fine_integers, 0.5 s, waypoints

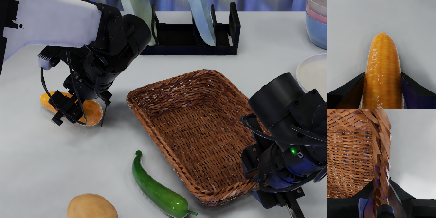R 245 -132 39, 45 22 -86, -78 -38 -50, 13. L 455 168 30, 40 49 -78, 87 -47 16, 43. Camera -226 2 552, 79 0 -62, -1 -100 0
24520,-13157,3896,-22609,14185,-3811,1256,45545,16821,3021,-23458,-14916,-9381,4336

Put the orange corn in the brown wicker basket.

24748,-13314,5458,-22679,14112,-3805,0,45669,16059,6020,-23847,-14622,-9065,0
